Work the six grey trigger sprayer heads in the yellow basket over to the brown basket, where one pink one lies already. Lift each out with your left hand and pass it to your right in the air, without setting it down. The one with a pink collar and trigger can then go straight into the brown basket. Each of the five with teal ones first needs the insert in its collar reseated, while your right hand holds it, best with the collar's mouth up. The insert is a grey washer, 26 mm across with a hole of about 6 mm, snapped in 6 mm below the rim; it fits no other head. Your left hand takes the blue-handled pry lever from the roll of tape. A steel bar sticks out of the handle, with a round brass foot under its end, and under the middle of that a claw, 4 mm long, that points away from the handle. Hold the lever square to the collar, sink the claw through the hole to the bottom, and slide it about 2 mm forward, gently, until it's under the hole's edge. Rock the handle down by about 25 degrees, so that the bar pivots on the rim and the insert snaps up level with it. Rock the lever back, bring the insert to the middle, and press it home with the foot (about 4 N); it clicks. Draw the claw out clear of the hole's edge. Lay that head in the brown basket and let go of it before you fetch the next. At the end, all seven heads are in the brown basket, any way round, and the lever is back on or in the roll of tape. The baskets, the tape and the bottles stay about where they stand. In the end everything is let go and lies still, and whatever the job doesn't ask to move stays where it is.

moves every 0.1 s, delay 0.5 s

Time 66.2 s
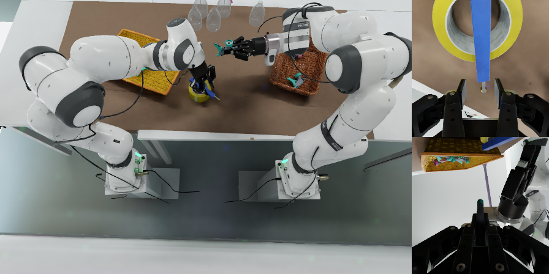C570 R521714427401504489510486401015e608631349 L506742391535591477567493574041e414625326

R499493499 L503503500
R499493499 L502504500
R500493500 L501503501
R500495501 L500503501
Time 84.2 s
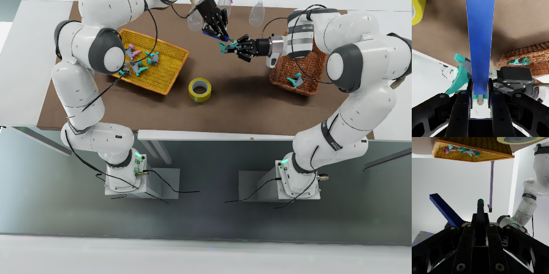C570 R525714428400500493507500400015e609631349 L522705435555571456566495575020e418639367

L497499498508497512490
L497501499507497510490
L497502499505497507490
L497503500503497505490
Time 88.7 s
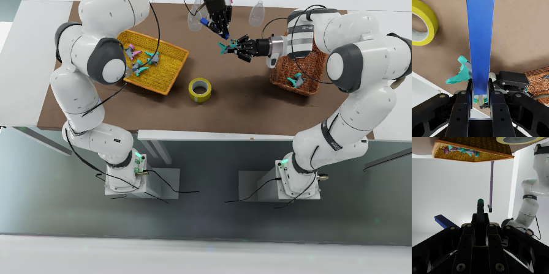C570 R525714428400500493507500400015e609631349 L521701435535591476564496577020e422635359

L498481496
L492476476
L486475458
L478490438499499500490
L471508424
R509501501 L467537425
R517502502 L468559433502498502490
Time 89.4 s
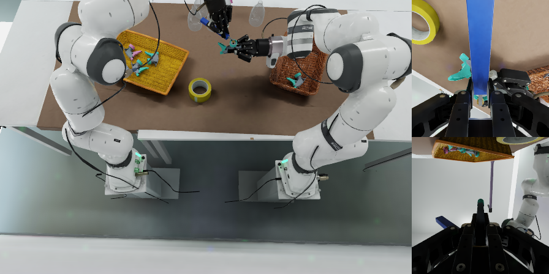C570 R525714428400500493507500400015e609631349 L521699433535591475565496576020e421634357

R538503504501500499490 L472577447502498501490
R556505505503500498490 L476586458
R571505508513498494490 L481588466
R578504510523495490490 L485586471502498500490
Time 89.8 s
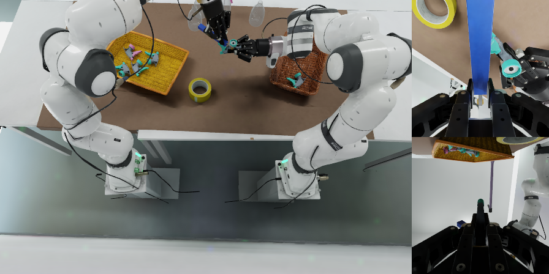C570 R525714428400500493507500400015e609631349 L518695417535589471566498575020e418629345

R575500512533491486490 L490574476
R569497514539488483490 L493563481
R564495516542483483490 L498547489
R562496516543480482490 L503536495
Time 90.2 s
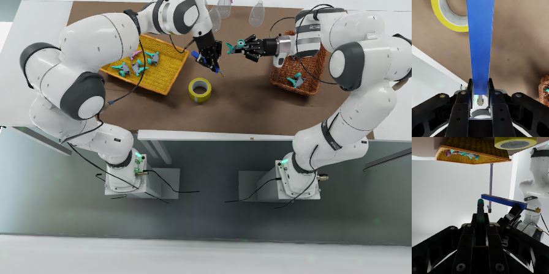C570 R536715429400502493507501400015e611631349 L510716400534589471566500575020e415626330

R563498517543477483490 L506525500
R565499518542475484490 L508519502
R566503519540472485490 L509512502
R566507519538470485490 L509507502
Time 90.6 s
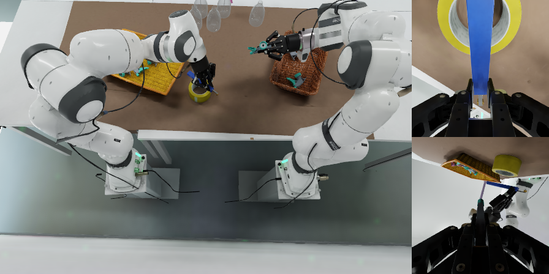C570 R561717431403520488518530406015e616630346 L505739392533590472565500576020e415626329

R562518519535468486490 L508504501
R558529519533466487490 L508502501
R548550520529467488490 L508502501501500498521
R540567520525468489490 L508502501501500498521
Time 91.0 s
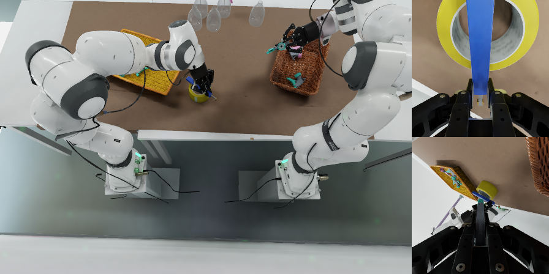C570 R581716433413545481545559433015e618629344 L504746391533590472565500576020e416626331

R528576518517476492490 L507502501501500499521
R518578515511482495490 L504503501500500499512
R510568512506489497490 L501494502
R507558509503493498490 L498485504
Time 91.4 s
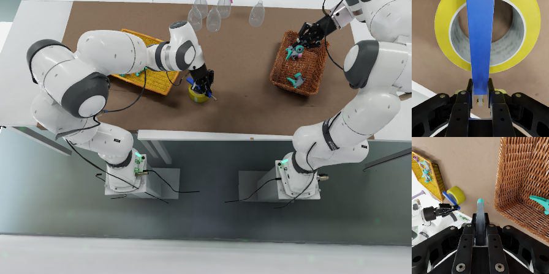C570 R601720434429567476571566476015e619629345 L504747391533590472565500576020e416626332

R504542507502496499490 L486469510501501500500
R503530506502497499490 L475454514501503500500
R501519506503497499490 L454454522505510500500
R500511506503498499490 L435458529509516501500
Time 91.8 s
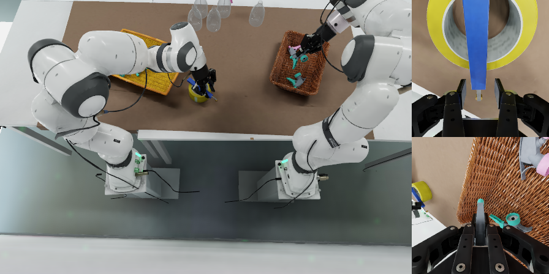C570 R611739437441576474578562503015e620632352 L506747391534590473565498576041e416626332

R499508506503498499526 L424473532514525503507
R499507505502498499526 L421484532517531504507
R499507505502498499526 L423493529518535504506
R499507505502498499516 L424497527517537505500
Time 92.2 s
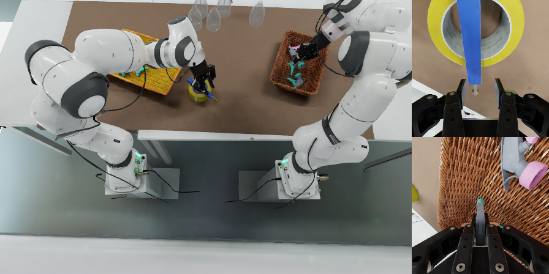C570 R612751438442577473579562506015e622636358 L505742394536589472566497575041e415626331

R503501506 L423498526516538506500
R507495507 L423496526516539507500
R515478510 L423495525515539508500
R522461513 L423494525514539508500
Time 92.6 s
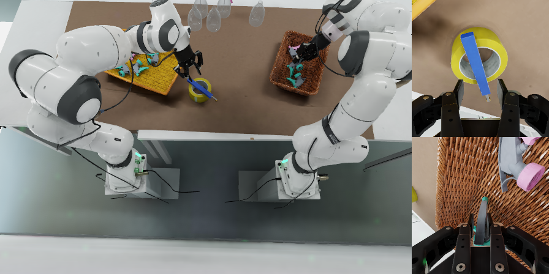C570 R613751438442577473579561506031e622636359 L487734406532592477582485555048e411625326

R524446513 L423493525514539509500
R524437511 L423493526513539509500
R520441507 L424496528513539510500
R515449504 L425500529512539510500
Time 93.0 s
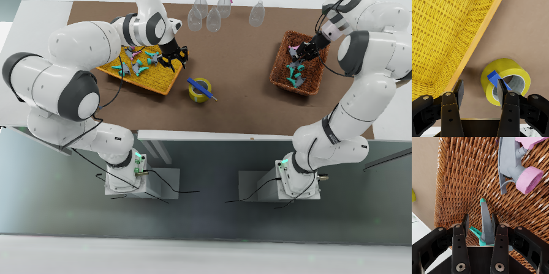C570 R613751439443578474579561508041e622636359 L468735417523596483597479516048e409625326

R509467501497501499500 L427509529510535510500
R505482499497501499500 L428518529508530510500
R503492498496501499500 L437528526505521509500
R503495497496502500500 L446534522502514507500
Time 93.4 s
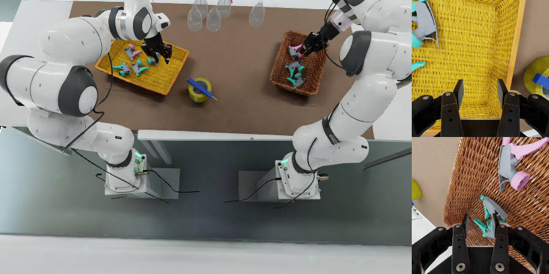C570 R619738443443578474579561511041e623636358 L448735427514599490595484472048e407625326

R502495497496502500500 L459531517500508506500
R502495498496502500500 L468526513500504505500
R503496499497501500500 L477514509500502504500
R503497501 L483504506500501504500
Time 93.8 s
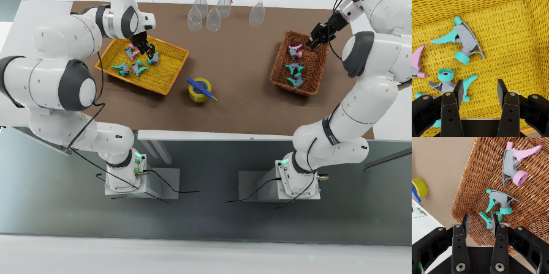C570 R622729445443578475579561512041e623634356 L428737437506600498579494440048e406625329

R502499501 L486497504500501504500
R501501502 L487494503501501504500
R500502501 L487494503501501504500
R500502501 L487494503501501504500
